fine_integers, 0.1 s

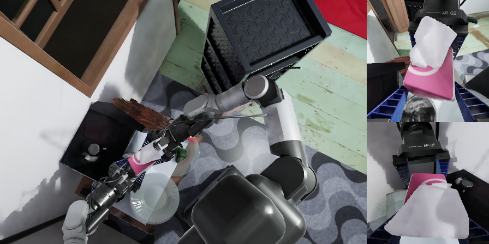R 352 67 249, 8 94 -34, 100 -8 0, 74. L 355 120 246, 8 -86 -50, -100 -9 0, 79. Camera 231 -25 1362, 11 -10 -99, -68 -73 0
35198,6671,24875,-15277,-14085,-10738,7406,35491,11964,24598,16640,-15231,9642,7909

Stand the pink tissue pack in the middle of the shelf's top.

35046,6611,24765,-15293,-14074,-10693,3316,35475,11984,24611,16580,-15277,9609,10338
